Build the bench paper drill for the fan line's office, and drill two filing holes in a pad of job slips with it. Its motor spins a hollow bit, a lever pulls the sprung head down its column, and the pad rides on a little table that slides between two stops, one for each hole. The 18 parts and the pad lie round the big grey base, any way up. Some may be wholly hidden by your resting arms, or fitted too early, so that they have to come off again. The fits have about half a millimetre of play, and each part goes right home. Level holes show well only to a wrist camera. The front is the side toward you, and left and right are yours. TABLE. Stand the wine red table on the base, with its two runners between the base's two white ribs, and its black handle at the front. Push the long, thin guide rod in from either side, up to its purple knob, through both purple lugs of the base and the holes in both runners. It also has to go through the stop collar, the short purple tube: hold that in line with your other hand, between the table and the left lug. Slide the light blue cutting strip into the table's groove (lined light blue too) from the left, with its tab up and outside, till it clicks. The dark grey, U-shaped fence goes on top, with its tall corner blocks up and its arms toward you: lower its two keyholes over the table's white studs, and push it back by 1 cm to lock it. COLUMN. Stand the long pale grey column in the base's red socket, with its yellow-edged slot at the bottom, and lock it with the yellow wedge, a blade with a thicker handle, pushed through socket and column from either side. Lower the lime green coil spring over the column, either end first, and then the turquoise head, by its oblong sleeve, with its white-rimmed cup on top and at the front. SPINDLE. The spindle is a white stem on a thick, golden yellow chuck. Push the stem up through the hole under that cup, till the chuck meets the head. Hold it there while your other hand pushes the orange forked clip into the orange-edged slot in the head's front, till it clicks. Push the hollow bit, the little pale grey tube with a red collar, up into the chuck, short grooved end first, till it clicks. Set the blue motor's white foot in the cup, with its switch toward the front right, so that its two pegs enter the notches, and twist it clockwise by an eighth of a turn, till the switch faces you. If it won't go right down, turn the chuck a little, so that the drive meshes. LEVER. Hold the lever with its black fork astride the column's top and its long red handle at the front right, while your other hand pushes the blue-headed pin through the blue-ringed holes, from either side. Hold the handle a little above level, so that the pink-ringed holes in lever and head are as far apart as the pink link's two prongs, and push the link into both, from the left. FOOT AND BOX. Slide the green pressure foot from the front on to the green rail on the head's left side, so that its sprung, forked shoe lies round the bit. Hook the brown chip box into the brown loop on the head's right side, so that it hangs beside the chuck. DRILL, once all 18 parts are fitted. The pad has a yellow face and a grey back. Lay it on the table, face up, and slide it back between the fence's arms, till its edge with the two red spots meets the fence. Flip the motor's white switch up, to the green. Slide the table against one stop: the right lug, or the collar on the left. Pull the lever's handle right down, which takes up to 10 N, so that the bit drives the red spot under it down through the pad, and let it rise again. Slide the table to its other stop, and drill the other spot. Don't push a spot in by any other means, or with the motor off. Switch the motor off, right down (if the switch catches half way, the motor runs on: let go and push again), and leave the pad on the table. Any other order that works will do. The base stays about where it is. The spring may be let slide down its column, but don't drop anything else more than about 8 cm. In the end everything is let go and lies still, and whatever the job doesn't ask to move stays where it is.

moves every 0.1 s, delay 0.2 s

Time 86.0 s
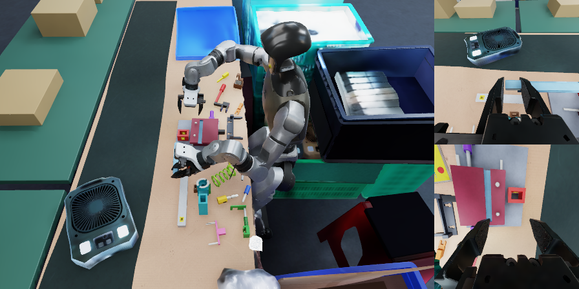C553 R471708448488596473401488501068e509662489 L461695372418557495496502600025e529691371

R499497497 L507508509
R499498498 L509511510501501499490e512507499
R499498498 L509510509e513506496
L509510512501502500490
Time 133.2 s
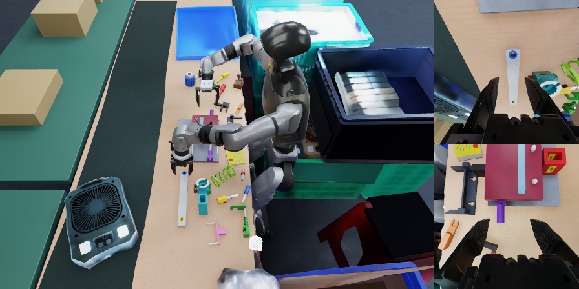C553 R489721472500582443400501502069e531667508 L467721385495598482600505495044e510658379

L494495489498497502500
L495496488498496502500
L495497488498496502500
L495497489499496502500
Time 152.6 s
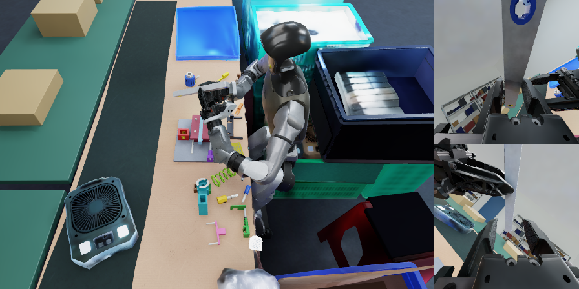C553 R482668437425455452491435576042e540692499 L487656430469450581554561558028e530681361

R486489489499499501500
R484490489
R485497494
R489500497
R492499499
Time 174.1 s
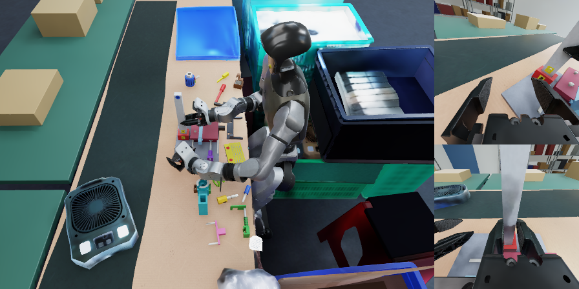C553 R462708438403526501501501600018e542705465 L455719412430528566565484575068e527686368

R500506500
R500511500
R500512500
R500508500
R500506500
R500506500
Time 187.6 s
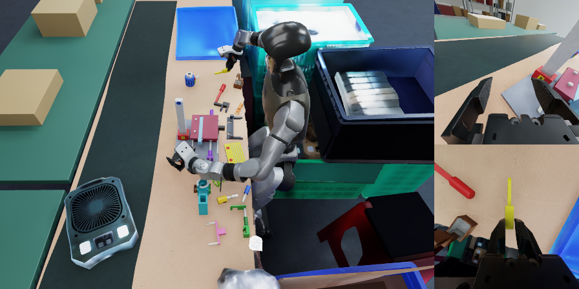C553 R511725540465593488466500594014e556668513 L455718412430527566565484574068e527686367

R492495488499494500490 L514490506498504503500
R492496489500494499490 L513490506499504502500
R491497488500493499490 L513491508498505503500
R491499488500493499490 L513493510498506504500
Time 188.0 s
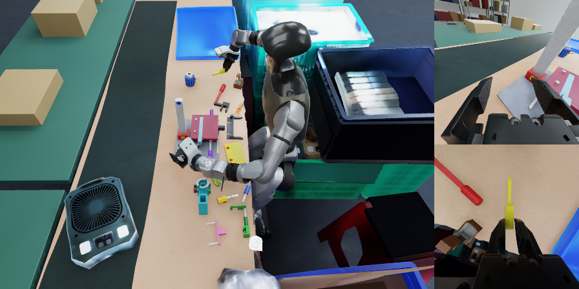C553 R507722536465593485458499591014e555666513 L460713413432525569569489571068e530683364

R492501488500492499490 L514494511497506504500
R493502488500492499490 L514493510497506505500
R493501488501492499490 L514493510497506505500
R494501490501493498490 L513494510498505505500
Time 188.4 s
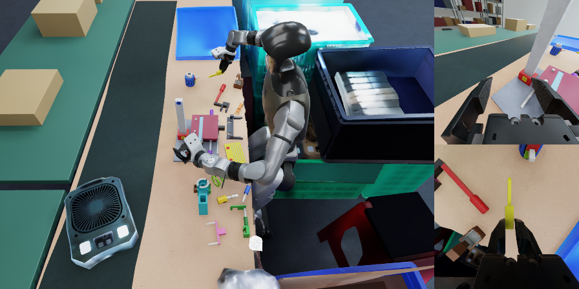C553 R503721531466592480450500587014e553666513 L464710416436524573574495567068e531682362

R493501490501493498490 L512495511498505505500
R493503490501493498490 L512496511497505505500
R493503489501492498490 L513496511497506505500
R493503488501492498490 L513495511497506505500
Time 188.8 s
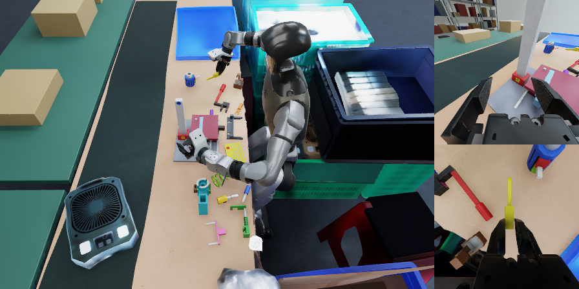C553 R499721527468592477442500582014e551666513 L468708420439523576578501562068e532681361

R493503488501492498490 L513495512497506506500
R494503490501493498490 L511496510498505505500
R494504490501493498490 L510496510498505505500
R494505489501493499490 L510496511498505505500
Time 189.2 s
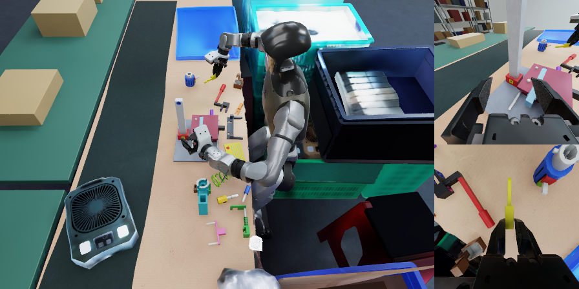C553 R496721522470592475435500576014e548667513 L472706424443522579582508556068e532680360

R493505488501492499490 L511496512497506505500
R492504487501492499490 L511496512497506506500
R492504487501492499490 L512496512497506505500e502504501
R494505488501492498490 L511497511497505505500
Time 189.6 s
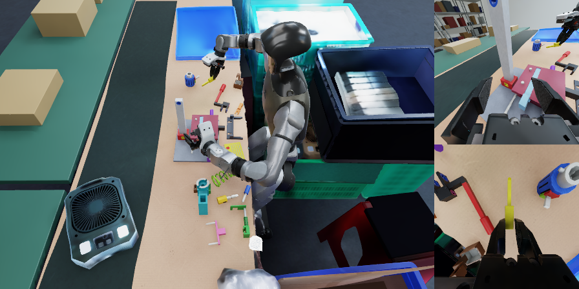C553 R492721518472592473429499570014e545668512 L475705428447521582585515551068e532680360

R493505488501492498490 L510497512498505505500
R492504488501492499490 L510497512498505505500
R493505488501493499490 L510498512498505505500
R493505487501493499490 L511499513497506505500
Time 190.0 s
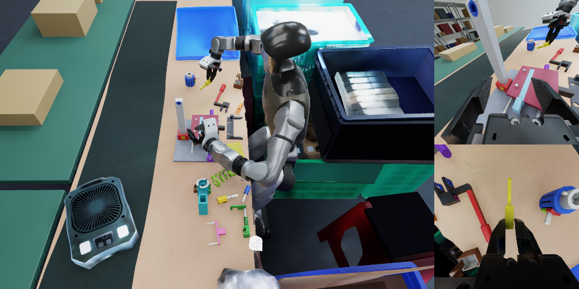C553 R489721513475592470422500563014e542669511 L478704431451521585587521545068e532681361

R491504486501493499490 L511500513497506505500
R491504486501492499490 L512500513497506505500
R491504487501492499490 L512502512498505504500
R492504488501493499490 L511504512498505504500
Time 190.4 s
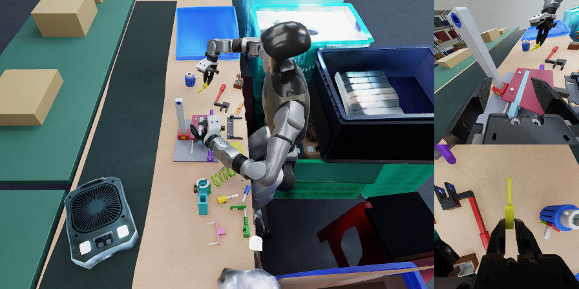C553 R486722509478592468417499556014e539671510 L481703435455521587588528539068e531681361

R492504487501493499490 L510505511498505504500
R492504486501493499490 L510506511498505504500
R491504486501492499490 L509506510498505504500
R491503486501492499490 L509506511498504505500
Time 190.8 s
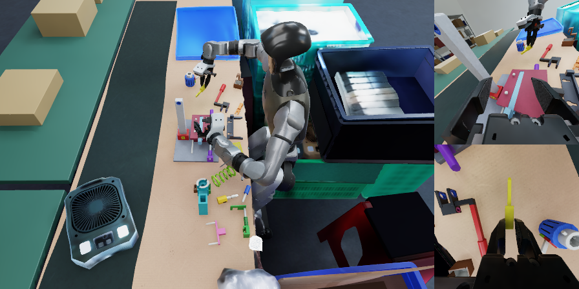C553 R483723504481592467413500549014e535672509 L485705439459521589589533533068e531682362

R493503490501494499490 L507505508498503504500
R494503489501494499490 L505503505499502502500
R492503487501494500490 L503501502
R491503485501493500490 L502500502
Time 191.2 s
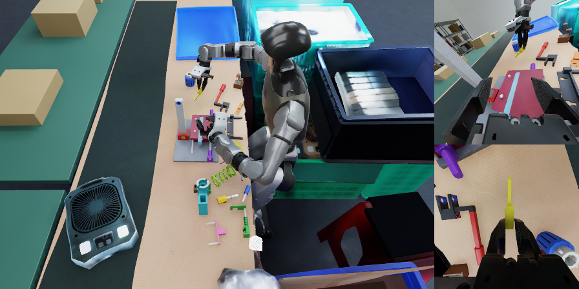C553 R480723500484593466410500543014e531673507 L487706441462521590588538529068e530683363

R491503485501493500490 L502500502
R491503485501493500490e487497494 L502500502
R491502485501493500490e487497493 L502500501
R492503483500493499490
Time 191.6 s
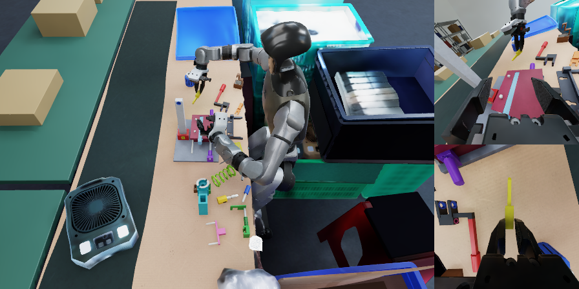C553 R477724495487593465406500535014e528674504 L487706441462521590588538528068e530684363

R491503483500493499490
R491502483501493500490
R492502485501494500490
R492502484501494500490
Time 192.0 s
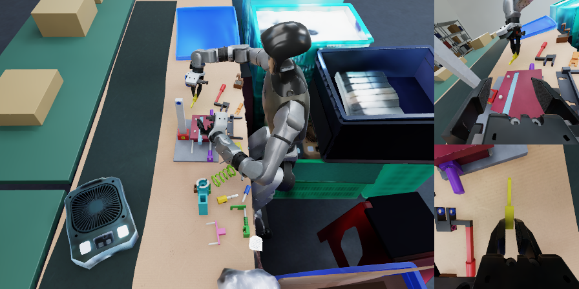C553 R474724491489592464404500530014e524674502 L487706442462521590588538528068e530684363

R491501483501493500490
R491501483501493500490
R491501483501493500490
R493501487502495500490
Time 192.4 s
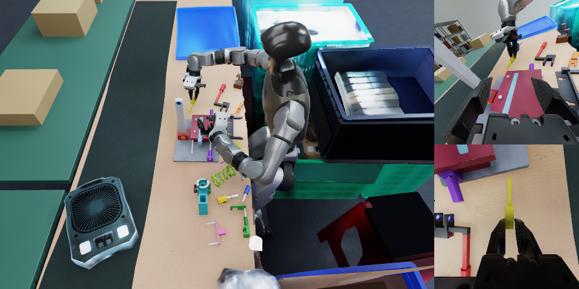C553 R472725485492592463403500523014e521675499 L487706442462521590588538528068e530684363

R494501487502495501490
R494500485501495501490
R492500481501494501490e489495490
R491499481501494501490e488494489
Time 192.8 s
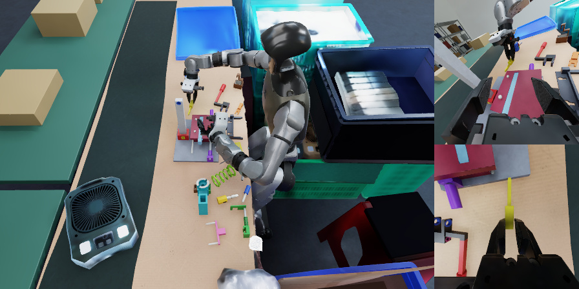C553 R470726482494593463402501519014e518675496 L487706442462521590588538528068e530684363

R493500480500494500490
R494501481500495500490
R493500481500495500490
R493499484501495501490
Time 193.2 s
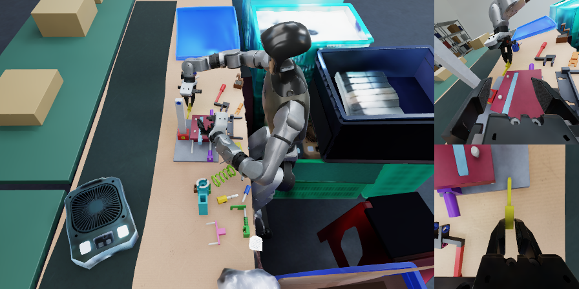C553 R468726476496593463401501513014e515674493 L487706442462521590588538528068e530684363

R494499486501496501490
R495499488501496501490
R495498487501497501490
R495497487501497501490
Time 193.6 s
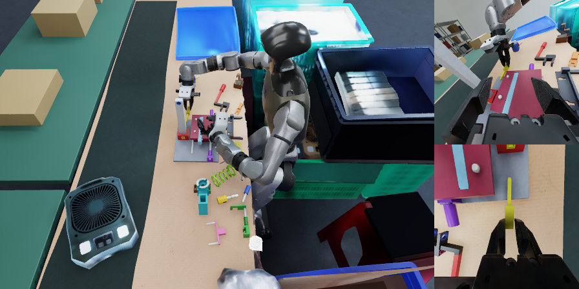C553 R467727471497592462401501510014e513674490 L487706442462521590588538528068e530684363

R495497488502497501490
R495497487501496501490
R495498489502497501490
R496498490501497501490
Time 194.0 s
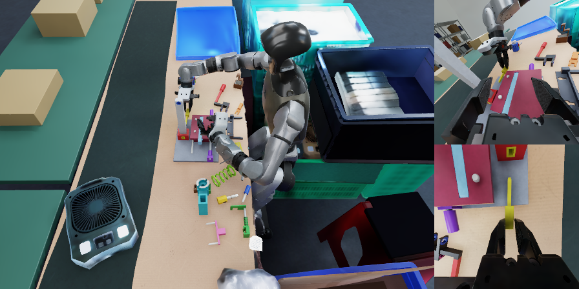C553 R466726469498592462400502509014e512674489 L487706442462521590588538528068e530684363

R496498490501497501490
R496497490501497502490
R496497490502497502490
R495497490502496502490
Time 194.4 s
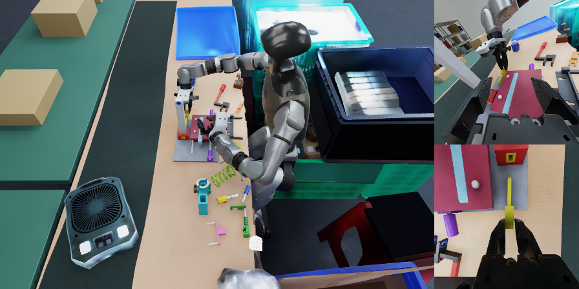C553 R466727467499592462400502508014e511674487 L487706442462521590588538528068e530684363

R496498490502497501490
R496497489501496501490
R496497490501497501490
R495497490501497502490
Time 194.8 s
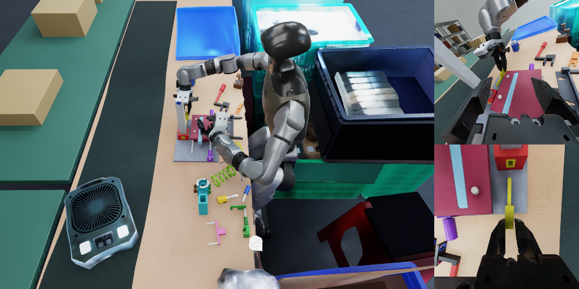C553 R466727465499593462400502507014e511674486 L487706442462521590588538528068e530684363

R496497491501497502490e495493495
R496497493502497502490e496493496
R498497492
R498498493
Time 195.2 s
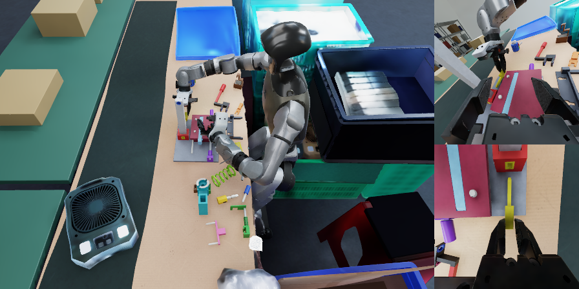C553 R465727464499593463400501506014e510674485 L487706442462521590588538528068e530684363

R498496493
R497496494
R498497495
R498498497
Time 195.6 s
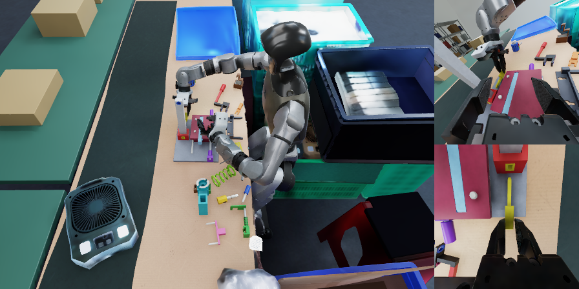C553 R465727463499593464400500505014e510673485 L487706442462521590588538528068e530684363

hold
hold
hold
hold
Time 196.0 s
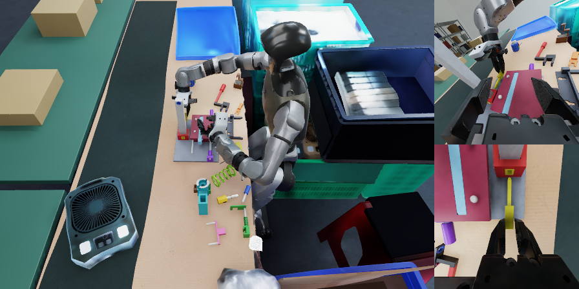C553 R464726462498593464400500504014e509673484 L487706442462521590588538528068e530684363

R500501500
R499502499
R499501500
hold
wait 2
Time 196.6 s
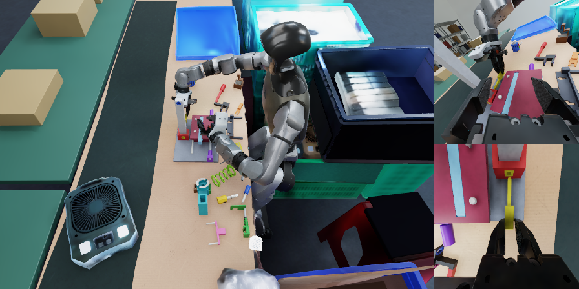C553 R464727462498593463400500504014e509673484 L487706442462521590588538528068e530684363

R500500500
hold
R500499496
R500498492
R499499493
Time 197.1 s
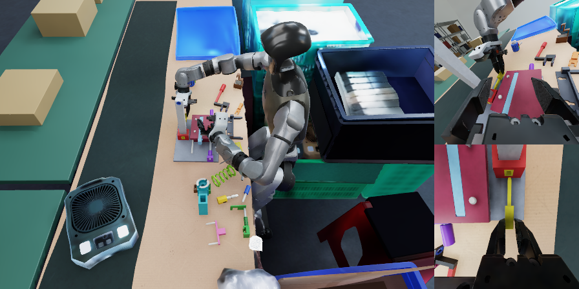C553 R464726462499593464400500504014e509673484 L487706442462521590588538528068e530684363

R499500495
R499502497
R499502499
R500502499
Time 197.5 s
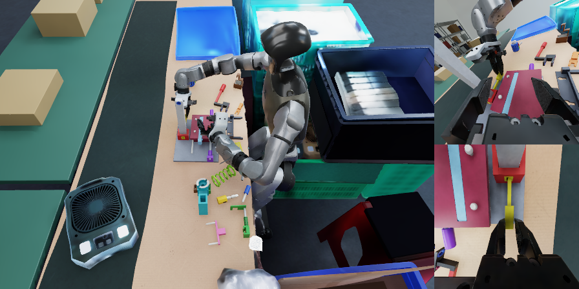C553 R464726460499593464400500504014e509673483 L487706442462521590588538528068e530684363

R500502499
R501501498
R502501498
R502500498
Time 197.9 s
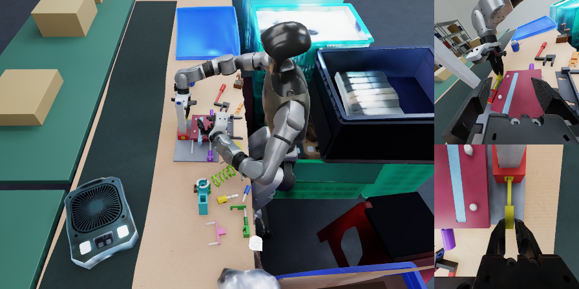C553 R464727460499593464400500504014e509673483 L487706442462521590588538528068e530684363

R501499499
hold
R500500500
R499500498
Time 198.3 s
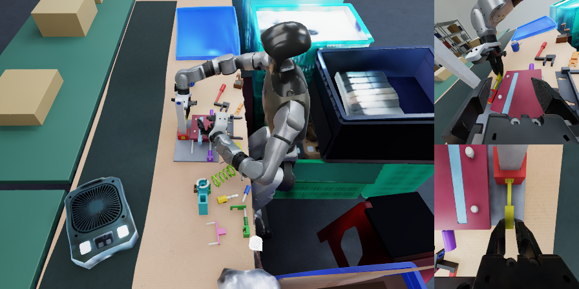C553 R464726459498593464400500504014e509673483 L487706442462521590588538528068e530684363

R499501496
R500501495
R499501496
R500500498
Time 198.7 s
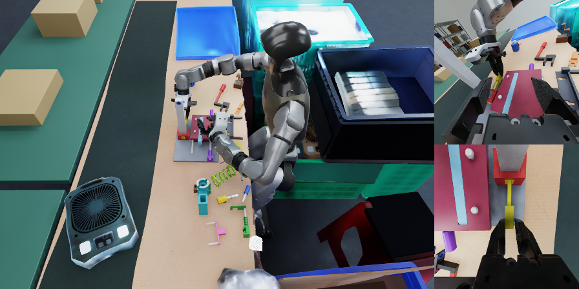C553 R464726458499593464400500504014e509673483 L487706442462521590588538528068e530684363

hold
hold
hold
hold
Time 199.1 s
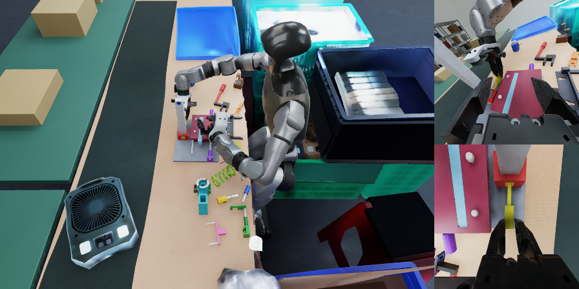C553 R464726458499593464400500504014e509673483 L487706442462521590588538528068e530684363

R500500497
R499501495
R499501493
R499500492
R499500493
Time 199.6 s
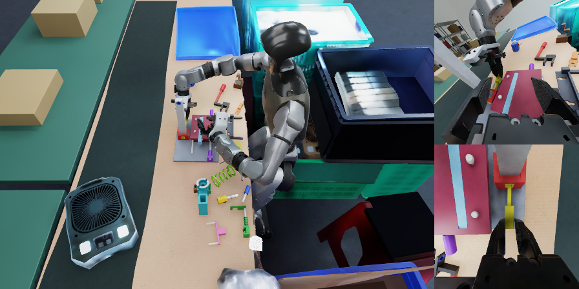C553 R464726457499593463400500504014e509673482 L487706442462521590588538528068e530684363

R499500492
R499500493500499500490
R499500496
hold
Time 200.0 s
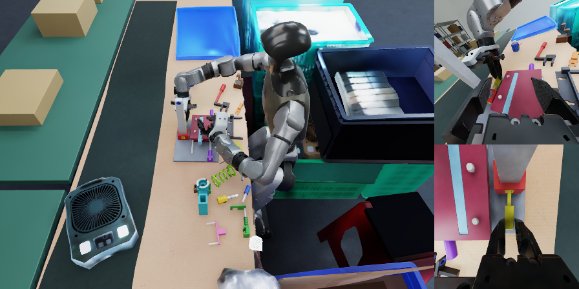C553 R464727454499593463400501504014e508673481 L487706442462521590588538528068e530684363

hold
hold
R500500499500500501514
R500500500500500501511
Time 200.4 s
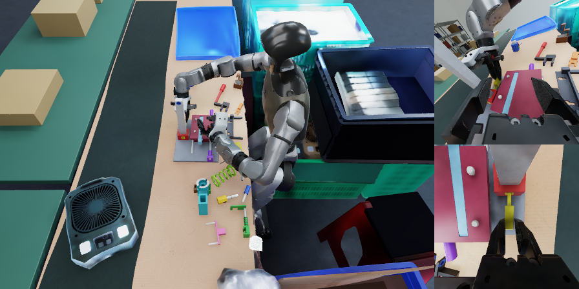C553 R464727454499593463400501503014e508673481 L487706442462521590588538528068e530684363

R500490503500499500508
R501481509
R502475510496498504495
R503476505491496509495
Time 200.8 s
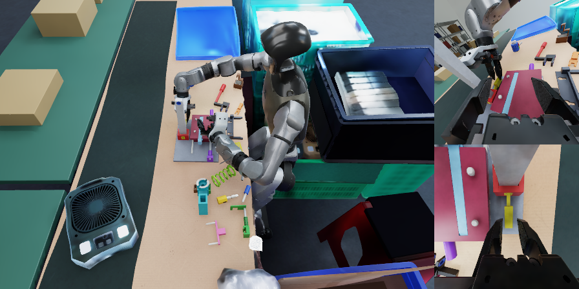C553 R464724456498593464400500503024e509672483 L487706442462521590588538528068e530684363

R503489502487495514485
R501499500486495517487
R499505500489496515487
R498504498492498512494
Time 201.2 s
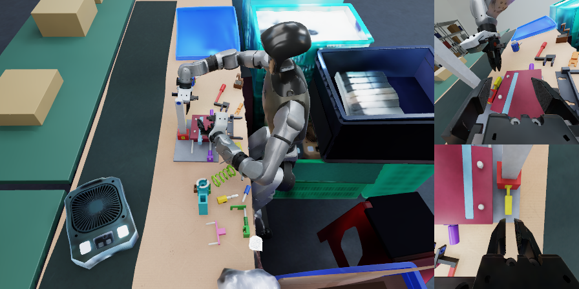C553 R465721460488589456401487501006e513672491 L487706442462521590588538528068e530684363

R498505498494499508500
R499505500496500506500
R498503501497500504500
R499504502497500503500
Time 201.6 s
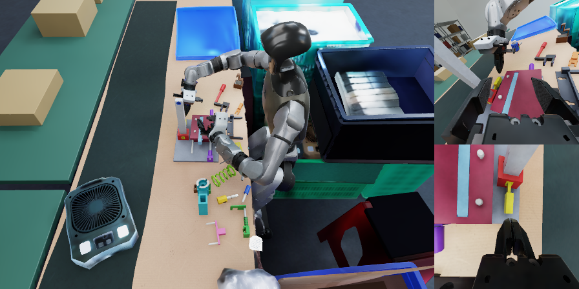C553 R464724460479584450403476499000e517676495 L487706442462521590588538528068e530684363

R499505503498501503500
R500506502498501503500
R500504501498501503500
R499502500498500502500
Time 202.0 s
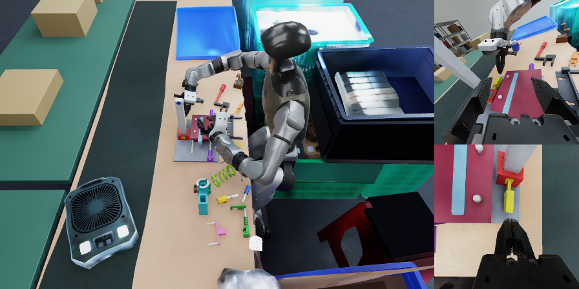C553 R464726461476583449404473500000e518677495 L487706442462521590588538528068e530684363

hold
hold
hold
hold
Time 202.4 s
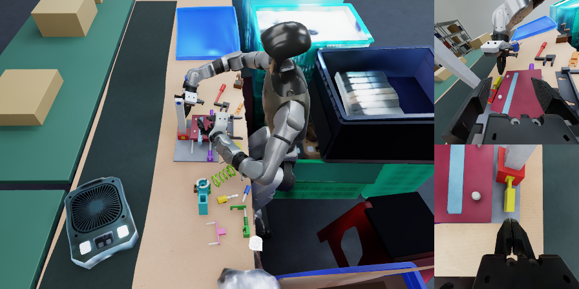C553 R464727461475582448404471500000e519677495 L487706442462521590588538528068e530684363

hold
hold
hold
hold
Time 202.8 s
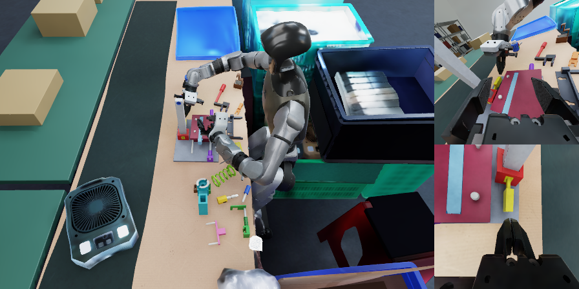C553 R464726461475581448404471501000e519678495 L487706442462521590588538528068e530684363

R501500494
R501500487
R501500489
R501499492
R500497494
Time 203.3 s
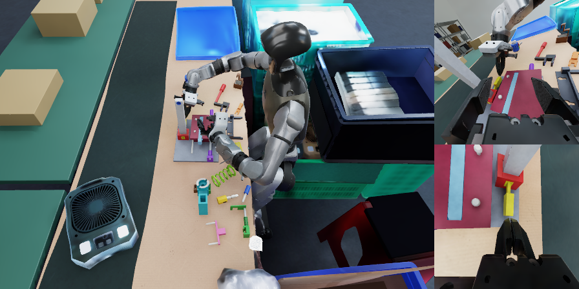C553 R464726458475581447404471501000e519678495 L487706442462521590588538528068e530684363

R499497493
R499498491
R499499493
R500500493
